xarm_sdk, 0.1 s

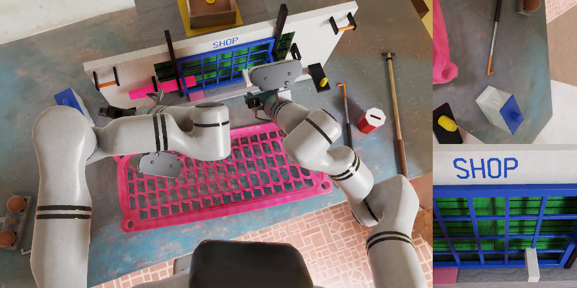R 479 -67 232, 59 18 -79, 29 -96 0, 41. L 391 269 286, 29 71 -64, -3 68 74, 42. Camera 117 27 992, 29 1 -96, 3 -100 0
right.set_servo_cartesian([479.0, -66.8, 231.5, 179.8, -37.8, 16.9])
right.set_gripper_position(540)
left.set_servo_cartesian([390.8, 268.8, 285.5, 130.9, 12.9, 168.5])
left.set_gripper_position(558)

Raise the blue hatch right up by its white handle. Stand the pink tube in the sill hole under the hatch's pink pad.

right.set_servo_cartesian([478.8, -64.8, 232.6, 180.1, -37.9, 17.1])
right.set_gripper_position(533)
left.set_servo_cartesian([413.0, 215.7, 271.4, 121.2, 3.1, 151.1])
left.set_gripper_position(554)
